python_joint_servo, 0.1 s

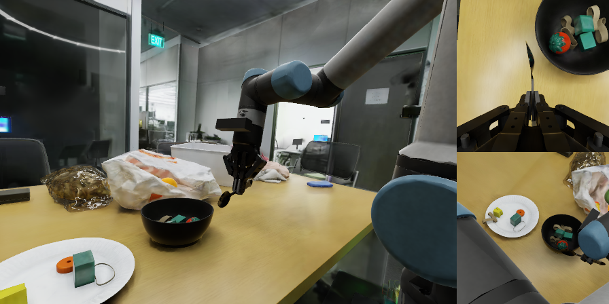R joints -201 -92 127 -118 -78 -109, 414 43 123, -6 25 -97, 100 -3 -7, 3. Camera 95 492 276, 62 -77 -12, -77 -63 7
arm.servo_j([-3.500, -1.597, 2.218, -2.051, -1.361, -1.905])
arm.gripper.move(0.003)

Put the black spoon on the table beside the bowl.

arm.servo_j([-3.705, -1.714, 2.378, -1.997, -1.221, -2.125])
arm.gripper.move(0.000)
